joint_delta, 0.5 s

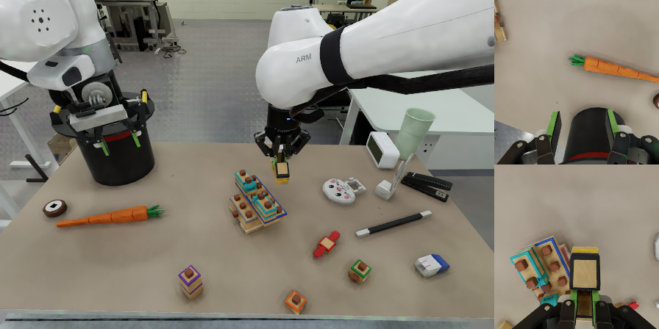R joints 40 6 -6 -113 1 120 31, 478 -83 139, 0 -1 -100, 10 -99 1, 13. L joints -16 -24 -1 -133 -1 114 140, 425 271 222, 7 -4 -100, -46 89 -7, 54. Camera -64 7 562, 78 -1 -62, -1 -100 1

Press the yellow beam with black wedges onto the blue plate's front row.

R510494524478495514371487 L500500500500500500500501
